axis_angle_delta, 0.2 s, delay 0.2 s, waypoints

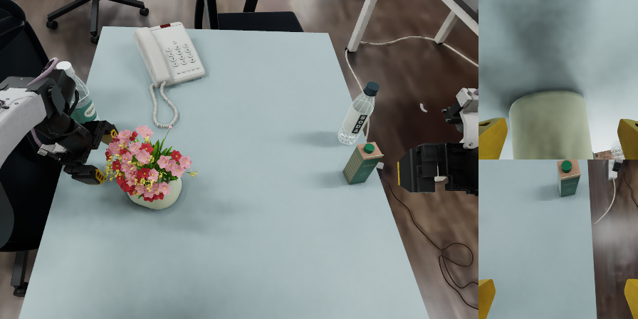R 275 -361 323, 47 -2 -88, -4 -100 0, 94. L 489 217 69, 6 -44 -90, 96 -22 17, 77. Camera 5 -8 737, 59 -10 -81, -6 -100 7

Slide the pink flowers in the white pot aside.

left position: -2.1 -7.8 -3.1; rotation: 0.02 0.78 0.62 3.8; gripper: 7.6
